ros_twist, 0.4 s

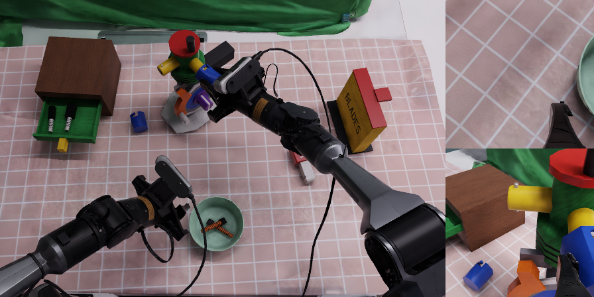R 440 15 211, 63 70 -33, 75 -67 0, 35. L 211 79 114, 36 -39 -85, -76 -65 -2, 29. Camera 10 -3 912, 37 -1 -93, 1 -100 1

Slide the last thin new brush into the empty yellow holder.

right_twist: {linear: {x: 0.000, y: 0.000, z: 0.000}, angular: {x: 0.00, y: 0.00, z: 0.00}}
right_gripper: {position: 0.000}
left_twist: {linear: {x: 0.100, y: 0.101, z: -0.003}, angular: {x: 0.00, y: -0.04, z: 0.36}}
left_gripper: {position: 0.030}
